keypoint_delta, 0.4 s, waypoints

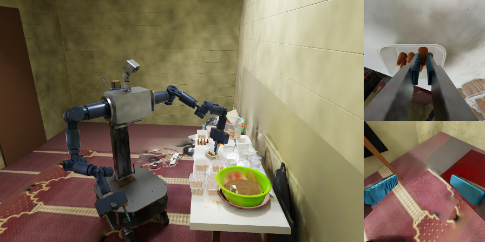R -327 953 1008, 49 68 -55, -76 3 -65, 92. L 253 816 1584, -16 98 -10, 52 0 -85, 10. Base. Head 36 38. Camera 872, 0 34 94, 100 0 0

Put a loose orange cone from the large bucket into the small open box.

R500500500496501497503500503 L500517500495499507506499489 B500500500 E499500
